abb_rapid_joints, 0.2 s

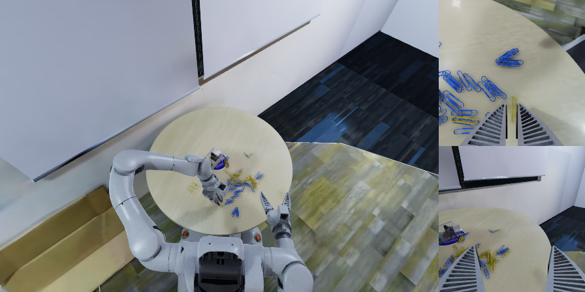R joints -142 5 8 -166 4 -23 8, 363 -256 165, 94 1 -34, 0 -100 -1, 119. L joints -38 38 126 -120 -44 29 -41, 360 16 35, -14 -26 -95, -88 48 -1, 16. Camera -142 0 1317, 56 2 -83, 4 -100 0
T_ROB_R: MoveAbsJ [-142.2,5.0,8.0,-166.2,4.4,-23.5,7.7], vmax, fine, tool0;
T_ROB_R: g_MoveTo 119.1;
T_ROB_L: MoveAbsJ [-37.8,38.0,126.5,-119.7,-44.1,29.2,-41.3], vmax, fine, tool0;
T_ROB_L: g_MoveTo 15.5;

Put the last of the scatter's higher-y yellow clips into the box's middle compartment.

T_ROB_L: MoveAbsJ [-37.5,38.0,126.8,-120.3,-43.9,29.5,-40.5], vmax, fine, tool0;
T_ROB_L: g_MoveTo 16.6;
